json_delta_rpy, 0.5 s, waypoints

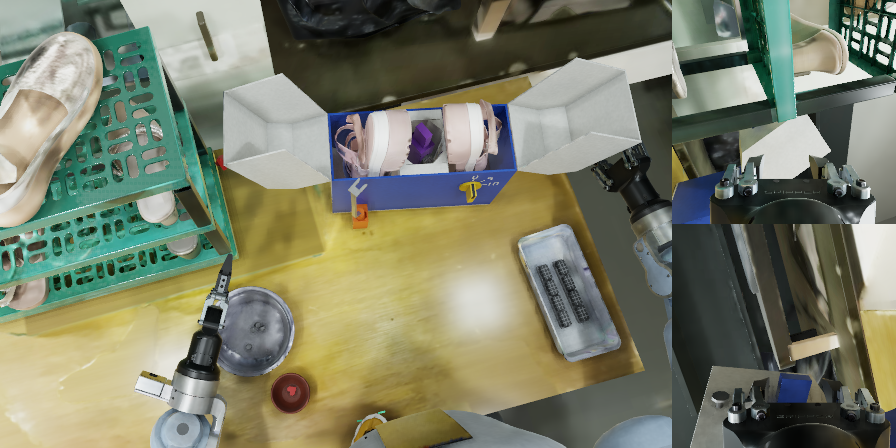R 491 -499 211, 99 7 -14, -16 26 -95, 57. L 415 189 233, 86 -48 18, -26 -10 96, 50. Camera 170 71 1178, 26 -7 -96, -26 -97 0

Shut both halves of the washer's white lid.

{"right": {"position": {"x": -0.3, "y": -0.1, "z": -0.1}, "grip": 0.54}, "left": {"position": {"x": 113.6, "y": -53.1, "z": -29.4}, "rotation": {"roll": -26.2, "pitch": 12.0, "yaw": 4.2}}}
